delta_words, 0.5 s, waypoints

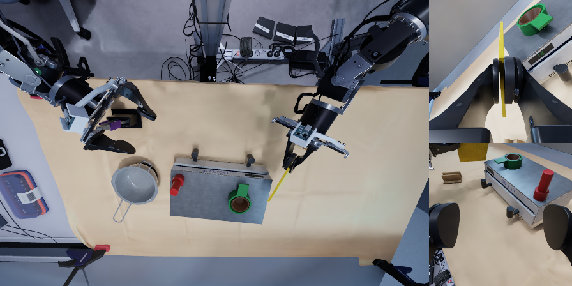R -165 355 -102, 76 14 -63, -64 1 -77, 89. L 172 377 -189, -35 5 -94, -75 59 31, 4. Camera 553, -2 95 -32, 100 2 0

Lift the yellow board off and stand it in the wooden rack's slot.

R right 0 close 1 L right 130 down 19 away 63 tipaway 12 cw 8 tipleft 31 close 4
